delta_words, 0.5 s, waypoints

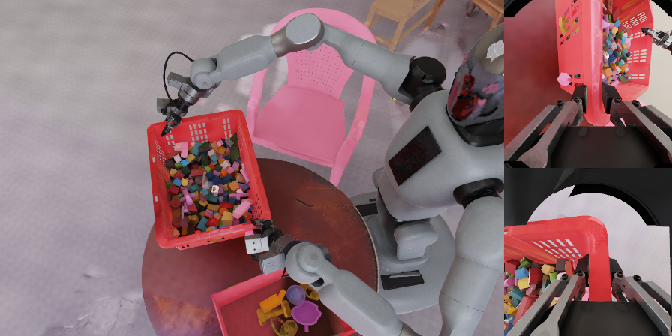R -332 1046 784, -59 76 -26, -21 16 96, 23. L 3 1022 412, -45 65 62, -15 -74 66, 23. Camera 1229, 0 86 52, 100 0 0

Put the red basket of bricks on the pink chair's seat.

R right 142 up 2 away 135 cw 10 close 23 L right 73 up 3 away 82 tipaway 1 cw 10 close 23
